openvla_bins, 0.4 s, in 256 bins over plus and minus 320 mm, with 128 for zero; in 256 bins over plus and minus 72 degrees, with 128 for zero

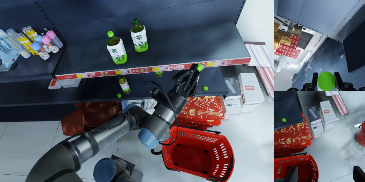R 557 119 455, 37 3 93, 91 22 -36, 88. L 215 -78 542, 57 -82 6, -63 -47 -62, 29. Camera 674, -19 -52 -83

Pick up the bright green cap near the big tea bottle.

128 128 128 128 128 128 255 126 133 124 130 132 128 0
